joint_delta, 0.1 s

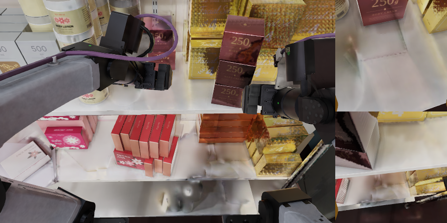R joints 7 39 47 -50 12 8, 227 -228 117, 74 -12 -66, -13 -99 4, 92. L joints -25 73 57 -27 -3 -11, 337 68 101, 68 -27 -68, -27 -96 11, 92. Camera -152 23 498, 67 -1 -74, -2 -100 0

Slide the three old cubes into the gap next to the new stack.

R685516398628722632501 L616340457314667558501
